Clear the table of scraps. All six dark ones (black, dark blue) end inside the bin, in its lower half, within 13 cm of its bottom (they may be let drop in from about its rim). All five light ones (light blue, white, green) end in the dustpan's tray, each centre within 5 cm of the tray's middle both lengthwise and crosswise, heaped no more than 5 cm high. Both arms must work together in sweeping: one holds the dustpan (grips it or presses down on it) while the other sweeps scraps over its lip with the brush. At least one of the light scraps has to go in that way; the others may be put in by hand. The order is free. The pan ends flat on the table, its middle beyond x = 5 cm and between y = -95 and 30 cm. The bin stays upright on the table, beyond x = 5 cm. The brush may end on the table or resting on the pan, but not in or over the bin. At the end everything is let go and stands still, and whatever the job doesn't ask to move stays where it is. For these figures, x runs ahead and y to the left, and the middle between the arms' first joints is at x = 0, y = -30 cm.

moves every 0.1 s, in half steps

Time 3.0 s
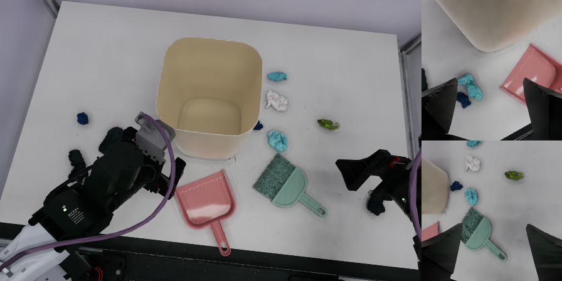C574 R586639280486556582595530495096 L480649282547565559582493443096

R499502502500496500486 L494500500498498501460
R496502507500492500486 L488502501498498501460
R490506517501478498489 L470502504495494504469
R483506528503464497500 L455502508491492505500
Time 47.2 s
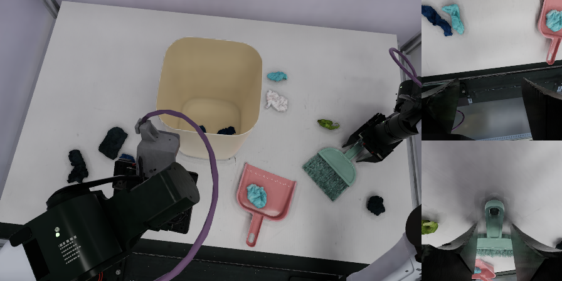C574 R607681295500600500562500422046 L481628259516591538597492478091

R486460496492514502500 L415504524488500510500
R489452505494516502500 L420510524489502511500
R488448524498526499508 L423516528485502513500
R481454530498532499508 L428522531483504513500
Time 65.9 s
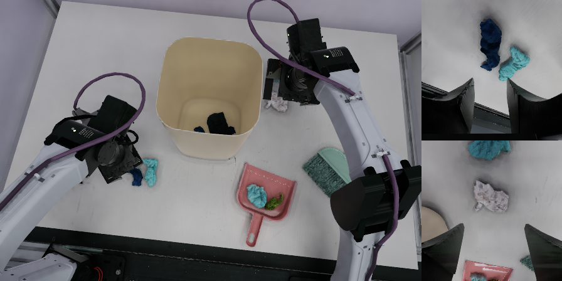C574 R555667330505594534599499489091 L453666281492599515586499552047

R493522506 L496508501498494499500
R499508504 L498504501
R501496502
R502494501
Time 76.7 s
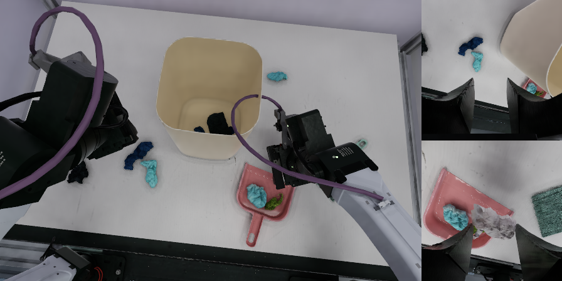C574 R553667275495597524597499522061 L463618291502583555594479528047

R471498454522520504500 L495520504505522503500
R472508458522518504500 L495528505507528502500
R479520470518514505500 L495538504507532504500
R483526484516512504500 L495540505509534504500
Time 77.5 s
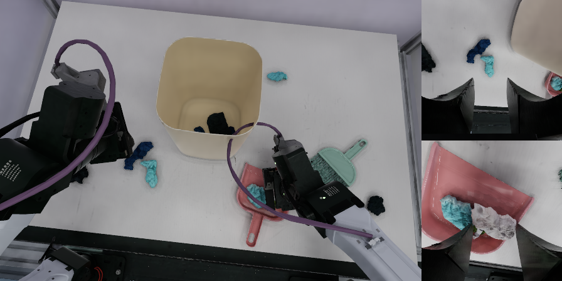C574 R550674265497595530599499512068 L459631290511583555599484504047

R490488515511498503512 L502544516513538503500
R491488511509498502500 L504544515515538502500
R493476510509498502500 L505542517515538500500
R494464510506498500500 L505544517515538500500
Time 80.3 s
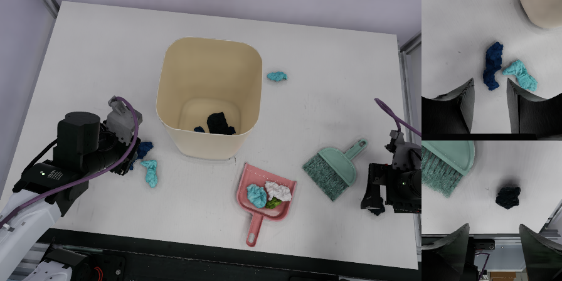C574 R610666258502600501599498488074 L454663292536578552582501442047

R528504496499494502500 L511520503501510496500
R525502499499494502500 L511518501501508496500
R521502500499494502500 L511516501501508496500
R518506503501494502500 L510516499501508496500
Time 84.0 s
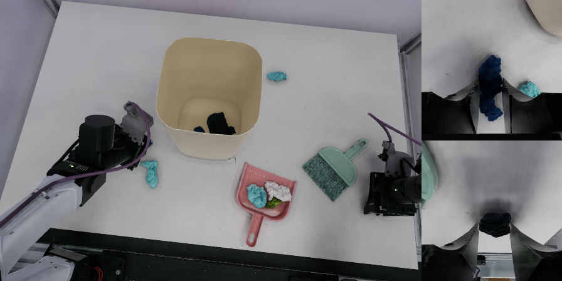C574 R615681256501600499599499490043 L458678298541575552579500438033

R500474506502500501490 L495478483494498502500
R498438507502500501495 L492442477492498502500
R500402506502500501495 L488406472494498502500
R501370510504500499495 L488372480
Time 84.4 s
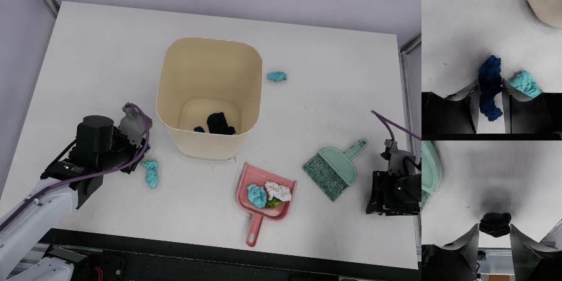C574 R616676257501600498599499490043 L457673294539578549579499439033

R500352506506502498505 L489352489
R493384496 L489392489
R488424487 L489442482
R485460483 L489480482492500502500
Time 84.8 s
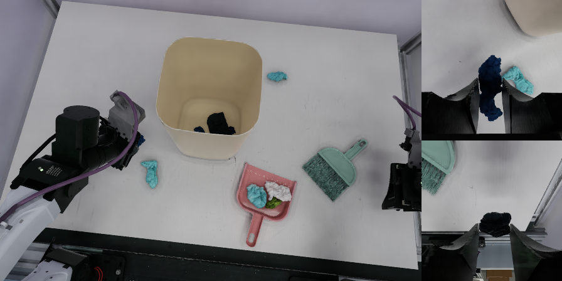C574 R617663258502600500599498490043 L457659294540576551579500439033

R488474487 L490488488494500502500
R493474496 L493480498
R497476503 L495476504
R500478506506500498500 L498474507
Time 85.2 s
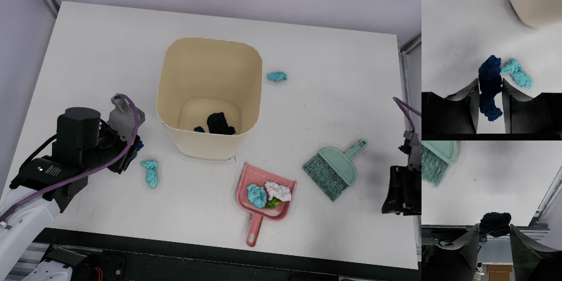C574 R615661256501600498599499490043 L456660292538579548579499439033

R502486508506500498500 L499474511506500498500
R501494504 L502480508506500498500
L501488504
hold
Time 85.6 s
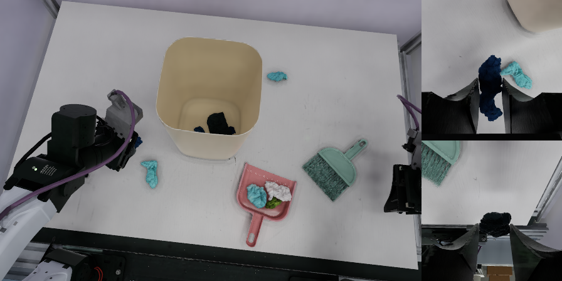C574 R615659257501600500599499490043 L456657293539577550579500439033

hold
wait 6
L499490502
L497480505501498498500
L497450511503496495500
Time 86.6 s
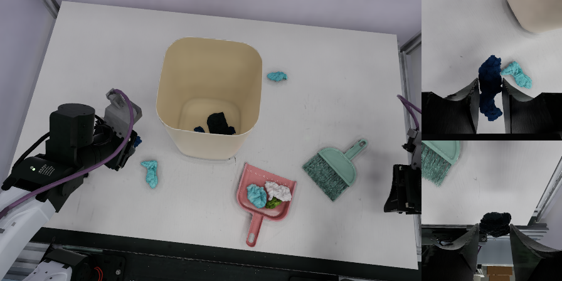C574 R615659257501600500599499490043 L456656293539577551580500440033

L497426518507496494500
L497428513507496494500
L499424511507496494500
L499428504502496493500
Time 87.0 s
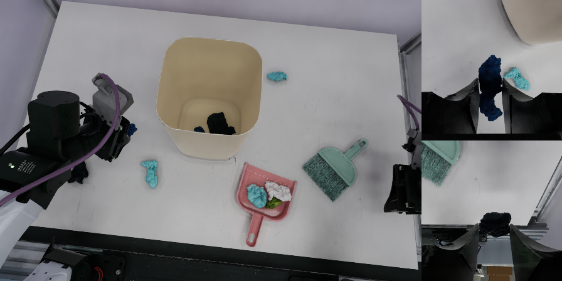C574 R615659257501600500599499490043 L455644297540573556581501441033

L500420508502496493500
L505412511504496493500
L509414510502498491500
L512420507500498492500
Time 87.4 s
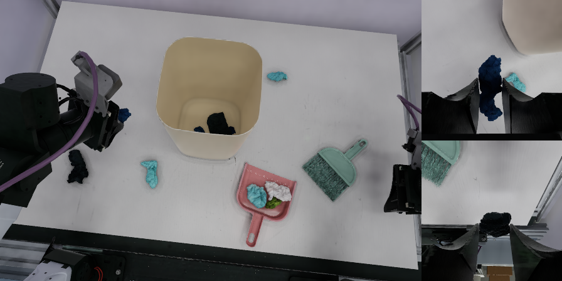C574 R615659257501600500599499490043 L456628300542567561581503441033

L517426508497498490500
L519432509497498490500
L525434510497498490500
R493498504502500499500 L534434509497500490500
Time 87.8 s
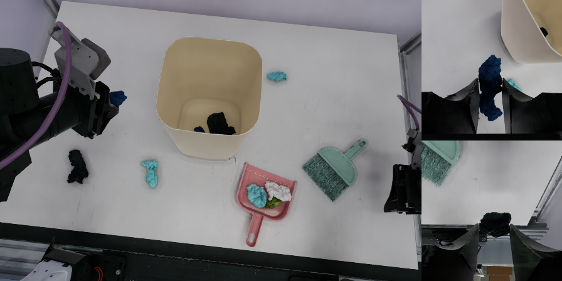C574 R615659257501600500599499490043 L458613303545562565581503442033

R486492508 L544432509499502490500
R480488510504500501500 L550434509499504490500
R455464525513496501500 L572432511501506489500
R431442542521494502500 L589428515501506489500
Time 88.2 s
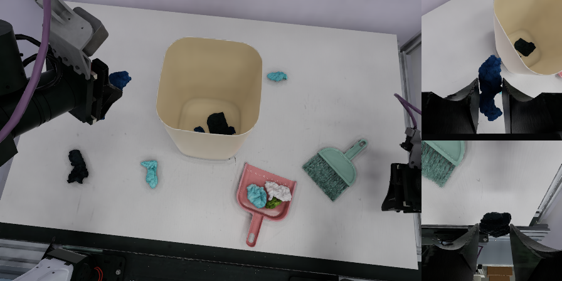C574 R613659258501600501600500491043 L465600306550556566579502439033

R418424550527494501500 L597444514500504492500
R416416550532496502500 L593464514498502494500
R421418543530498502500 L582484512495498495500
R439440527522500504500 L557498511493494498500
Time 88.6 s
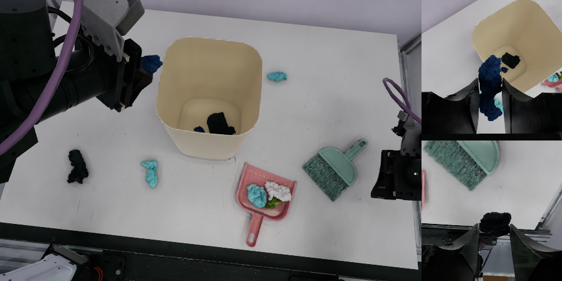C574 R602648266500599514600500496043 L479591307556552564575501434033

R439444525520500505500 L562508514494494500500
R437442528522498504500 L568518514494494500500
R429430534526496503500 L583522516494496500500
R440436529525496501500 L571522516494496500500
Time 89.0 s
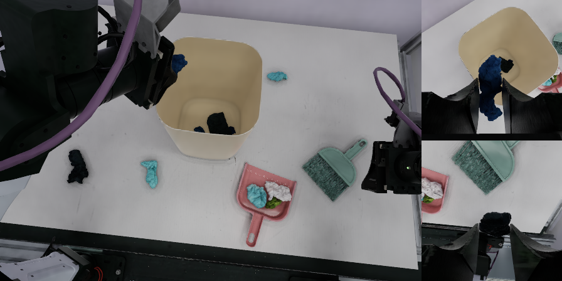C574 R593642270498598522600502499043 L490592308557554562574500433033

R440434529526498503500 L564532520492494502500
R439434527526498503500 L558540521493494504500
R430428532528496505500 L566548521491494507500
R441436527526496503500 L557544517493496506500
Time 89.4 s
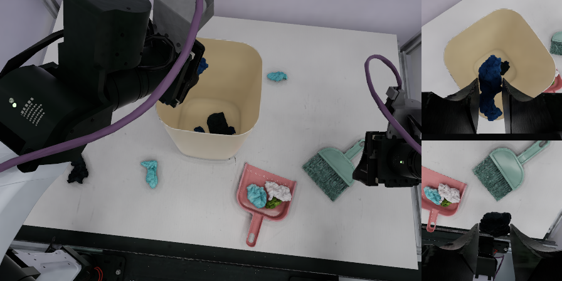C574 R585634275497595532600502503043 L498598310556558560573499432033

R440434525526498503500 L548546518493494506500
R440432525528498505500 L536544517493494506500
R430424532530496504500 L534544518493494506500
R445436526528498503500 L531538514495494505500
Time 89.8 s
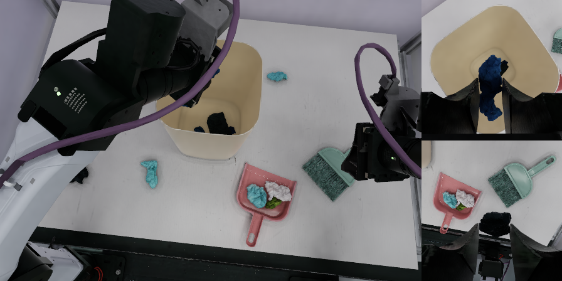C574 R576626278493591540600504507043 L502604311554562557573499432033

R445432528530500502500 L526534511495494504500
R445432528530500502500 L521526509497494503500
R435420537534498503500 L519522507
R447430533532500504500 L519520507499496502500
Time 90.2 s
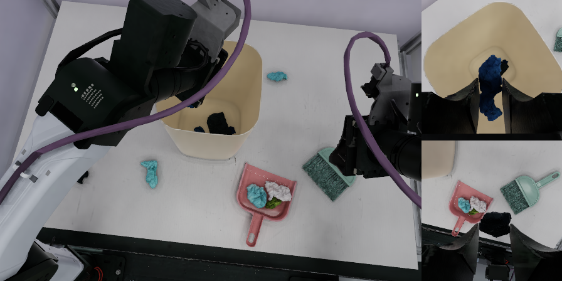C574 R566618281489587549599506511043 L503606312552564556574500432033

R450434537532502504500 L518518505499496502530
R447438540532504502500 L518518505498496501530
R434428547536502502500 L516514506498496501524
R444436547532502504500 L516510504
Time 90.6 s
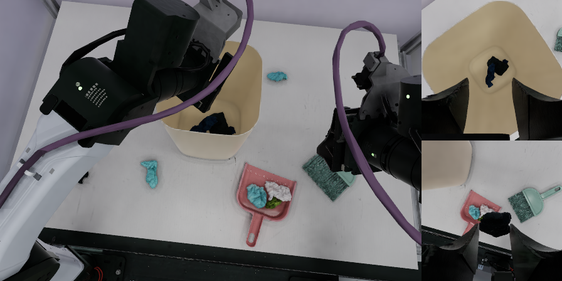C574 R558611283487581557599506515043 L504607312552565556574500432062

R446442550532506504500 L511504501500496500511
R444446553530508504500 L503498497499494498511
R428438555535506505500 L495488495499494498508
R439442550533506505500 L490486494499494498500
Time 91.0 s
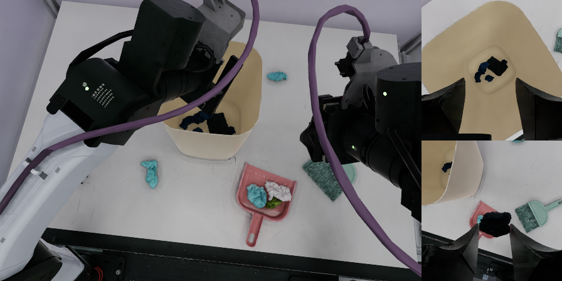C574 R548606288485575564598505517043 L505608312551565556574499433073

R440446552533508505500 L473472487499492496500
R436448555533510505500 L455462479498490494500
R422444561535510507500 L440452471496488493500
R434452554531510508500 L442446470499488490500
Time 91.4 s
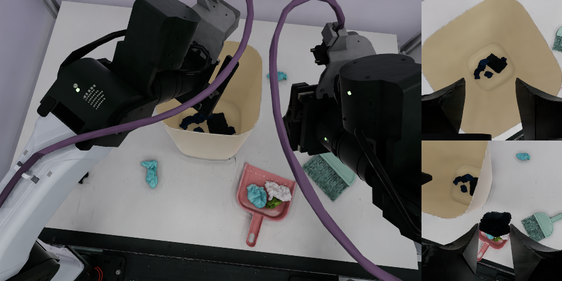C574 R538602292484570570598505518043 L502606310550566556576497435073

R434458554531512508500 L424444467497484490500
R433462556531514506500 L415450463493484490500
R419460560535514507500 L403462456487482491500
R430464555531512506500 L419476462486486494500
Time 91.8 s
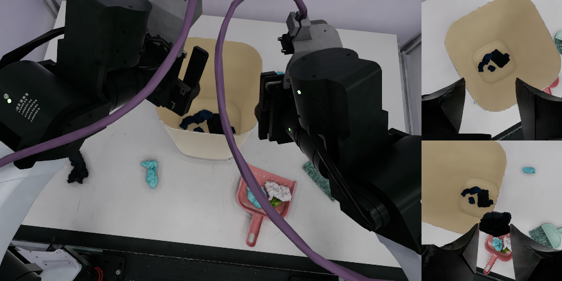C574 R528601297485564575598503517043 L491598308548564560581493442073

R434478554528514505500 L420492458482486495500
R436482555528516505500 L421506455479486498500
R424486556531518506500 L408516453474482497500
R434486547526514505500 L422516457479484498500
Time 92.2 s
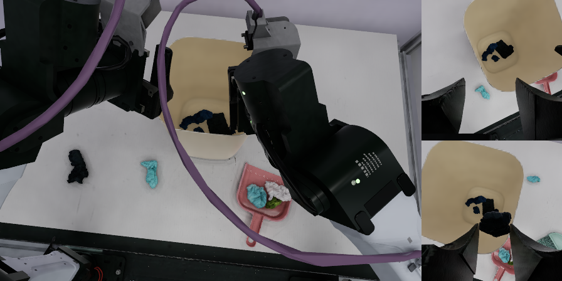C574 R518605303488560579599500515043 L479597304544567559586488450073

R444490545524516506500 L424526457477484500500
R455488541524516506500 L426536456475484501500
R457488541524516506500 L420546460471482502500
R460486534522514504500 L428542464474484503500
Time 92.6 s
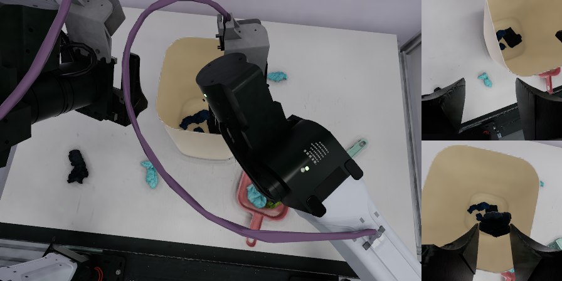C574 R512609307492558581599498512043 L468601301538573557590485459073

R468486528520512505500 L441538467478488502500
R477480523518510505500 L454538467480492502500
R486472518519510507500 L458538468482492501500
R488472516519508507500 L461534473484492502500
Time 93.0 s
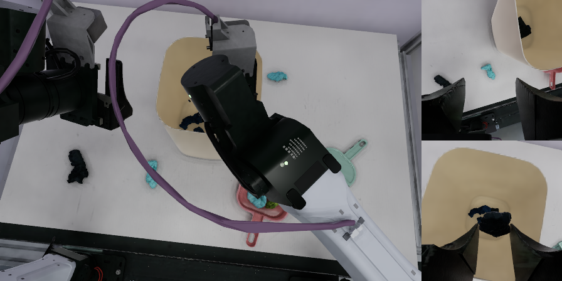C574 R509610309494556583599497510043 L461606299533578552593483466073

R485476514516508506500 L468526476486494502500
R485480513514508504500 L473522476488496501500
R486484510514506504500 L475520478490496501500
R486486510512506505500 L477522477490498501500
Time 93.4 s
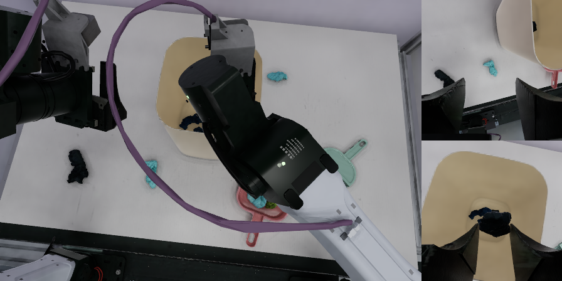C574 R509610309494555584600497509043 L458608298531581550594483470073

R487484512512506505500 L477520477490498501500
R489486511511506503500 L477518477490498501500
R488486510511506503500 L480514479492498502500
R488486510511506503500 L485512477492500502500
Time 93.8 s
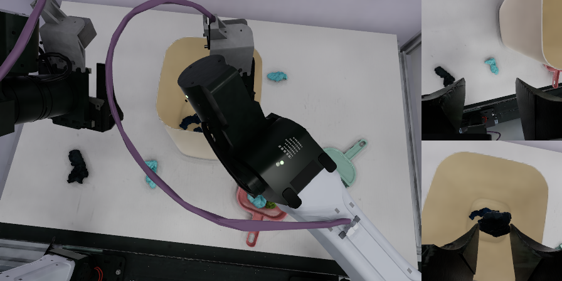C574 R509610309494555584600497509043 L457610298530582549594482472073

R488482510512506505500 L488510478494502502500
R490482509512506505500 L488508478
R490484509512506505500 L490508480
R494488508507504504500 L490508480
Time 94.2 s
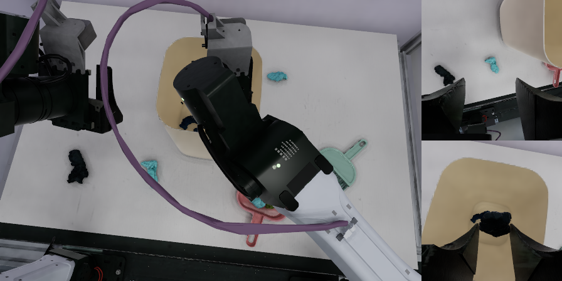C574 R507608310495551586600498507043 L456610297530582548594483472073

R497494505 L491506484
L495502489
L499502496
hold
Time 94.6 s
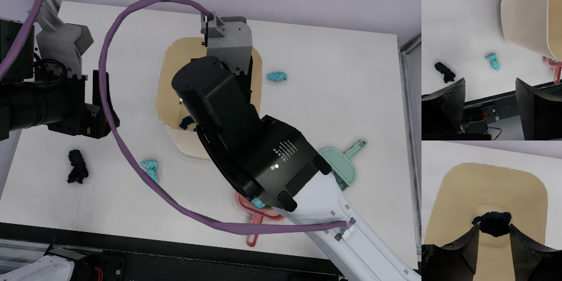C574 R507608311495550587600499506043 L455610295530583547594483472073

hold
hold
hold
R501502498499500498530
R501502498499500498530
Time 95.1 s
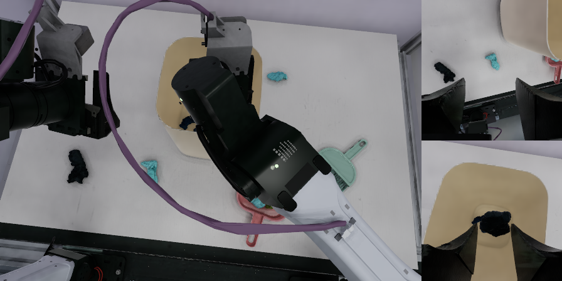C574 R507608311495550587600499506059 L455610295530583547594482471073

R507494504499496498521 L496506501498498501500
R515486510499494498500 L494510502
R536470523501488498500 L487518499494496502500
R553454535501480498500 L479524500492494502500
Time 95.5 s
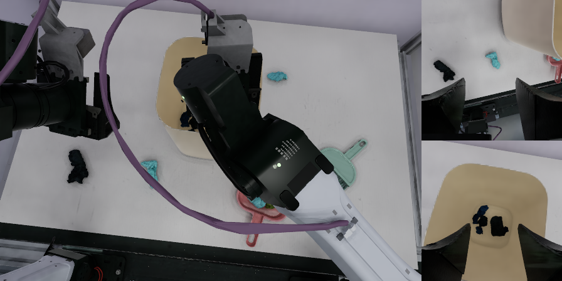C574 R508607312494550586600499508070 L454613295529584545595482473073

R555452534501480498500 L480518502494494502500
R560446535503476497500 L477524500492492502500
R558450530503470495500 L475528499490492503500
R562454528502466493500 L470536496488490503500
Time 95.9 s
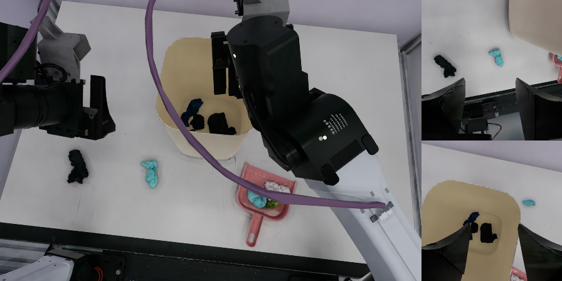C574 R518602320490549586599498513070 L451617295526587542596482478073

R544462517503470495500 L477526498492494502500
R553464519503470495500 L475528499493492504500
R553470519503468495500 L473530499493492504500
R563468524503464495500 L464540498489490505500
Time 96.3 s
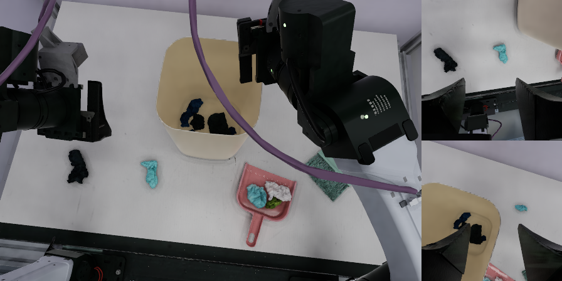C574 R528600325483550585598496522070 L447622293523590536597482483073

R546468516505470496500 L471528502493492504500
R551482521503470495500 L470526504495492505500
R546502523500466494500 L470532504493492506500
R550512530498460494500 L461544502490490507500
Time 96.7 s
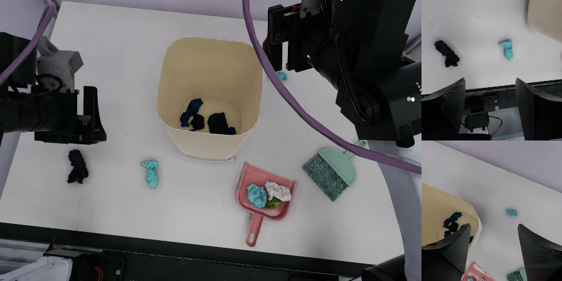C574 R538598329477550583595495530070 L443628292520593532598483488073

R556528536498458492500 L457548504490488507500
R557540540496456493500 L456548506490488509500
R545550535496452493500 L457552508490488509500
R518532520499460496500 L468538511494492508500
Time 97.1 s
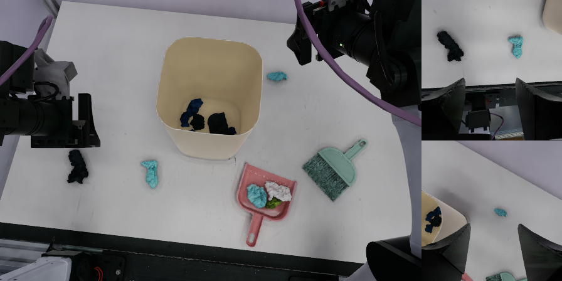C574 R551606337469554578591493540070 L437634290517595526599484495073

R508536514499458498500 L466540512492492508500
R504538515500458500500 L466542512492490508500
R513552523500454500500 L458552507488488510500
R514546521498464501500 L465542508490490509500
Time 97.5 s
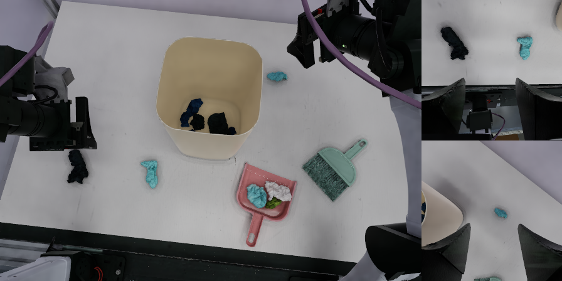C574 R553615341459557571584494554070 L433640290514597521599485501073

R514552521498466501500 L464542506490492509500
R506550515501462502500 L462542506492492508500
R502550516504458505500 L457552502488488510500
R499536511504464505500 L464542504490490509500
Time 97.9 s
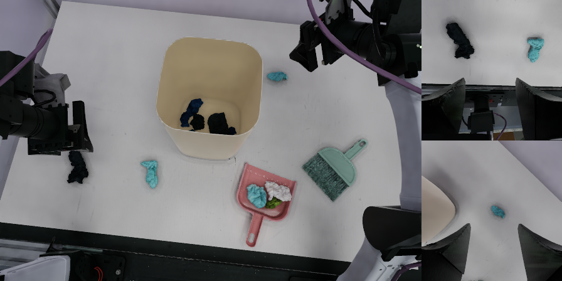C574 R556626345452560564578496563070 L429646289511598517599487506073

R499544513504464507500 L464544504490490509500
R504546513504466507500 L463544502490490509500
R506554515507462509500 L456552498486488510500
R501538512507468509500 L463542500488490510500
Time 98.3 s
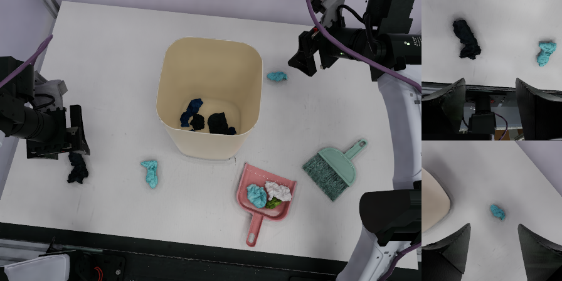C574 R558637347445561557570498571070 L424651288509599511599490512073

R501546512507468510500 L465542499488490510500
R499544513510466512500 L465542499490490509500
R502550516512464513500 L462550496488488510500
R499534511512468513500 L468542496488490508500
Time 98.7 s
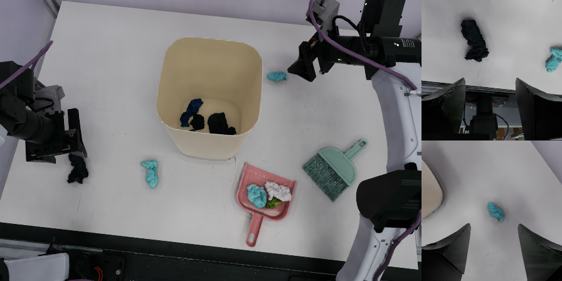C574 R560648350438561550563500578070 L420657288507600507598492516073

R496542509510468514500 L472540497490492509500
R496540507513470515500 L475536499492492508500
R496540509515470517500 L474536497492492508500
R497536503511472516500 L476534496491492507500
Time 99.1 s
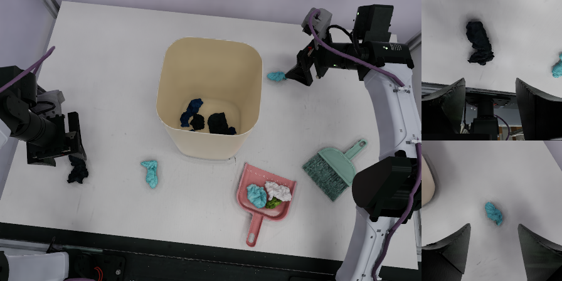C574 R561657352432558545556500583070 L418661287505600504598494519073

R494534502511476516500 L481530497493494506500
R490528501508478514500 L485526498495496505500
R489518499508480514500 L487524497495496505500
R489512499508482514500 L487522499495496505500
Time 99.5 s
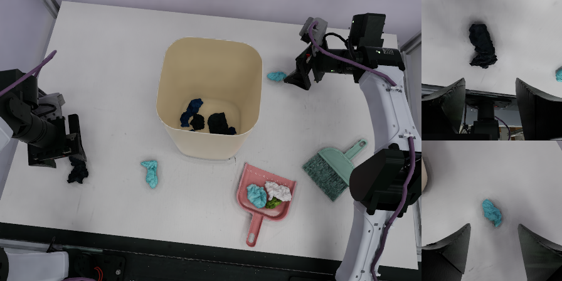C574 R562665352429557542551501586070 L417664287505600503598495520073

R491506498510484514500 L487520499495496505500
R491500498510486514500 L487520499495496505500
R489496499510488514500 L487518497495496505500
R488502495506488513500 L489518497495496505500
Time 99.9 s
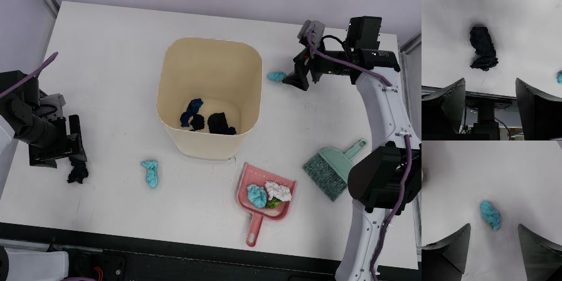C574 R561667354428555542549499587070 L417666287504600503598495520073

R488508493503488512500 L489518497495496505500
R490504493503488512500 L491516496495496504500
R492502492503490512500 L491514496495496504500
R492496492503490512500 L491512498495496504500
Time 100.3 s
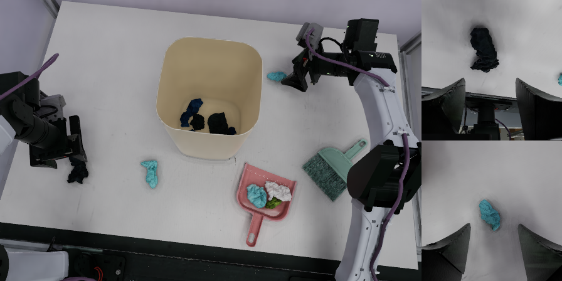C574 R561669354427555542549499587070 L416666287504600503598495521073

R492490492503490512500 L491510496495496504500
R490492488501490512500 L491510496495498504500
R490492488501490512500 L491510496495498505500
R490492488501492512500 L493508498495498504500
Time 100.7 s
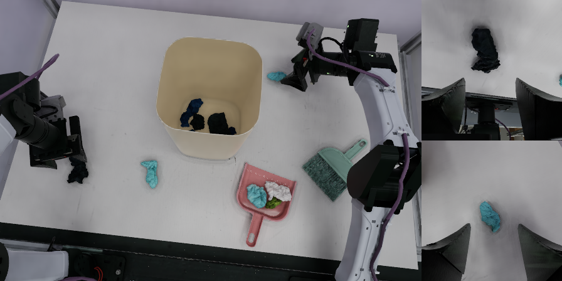C574 R560669354426553541547498588070 L416667287504600501598496521073

R493496490501492510500 L495506497
R493498491500496506500
R497492497
R501494498
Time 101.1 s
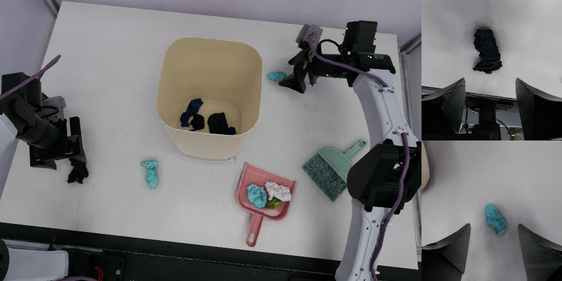C574 R559669352422550538544500590070 L415668286503600500598497521073

R502494499
R502492501
R503490503
R501490504
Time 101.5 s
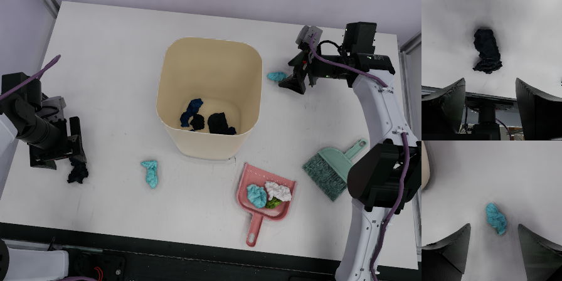C574 R559670352422550538544501590070 L415668286503600500598498522073

R501488504
R501488504
R494502508 L499524496
R487518512 L498550492
R483530513 L498564494
R483544513 L498564501
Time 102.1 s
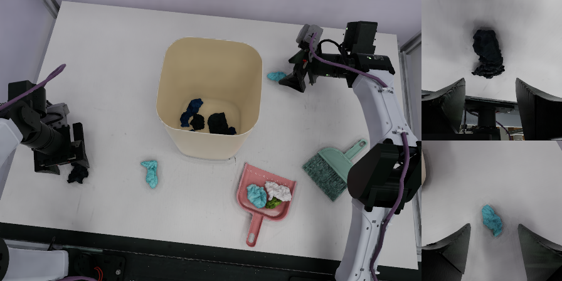C574 R559670354423549540545498589070 L415674284503600498597498522073

R479556508 L497546513
R475560507494500500500 L496532516507500502500
R474566505491500498500 L497524513507500502495
R475572501489500499500 L498524509504500501495
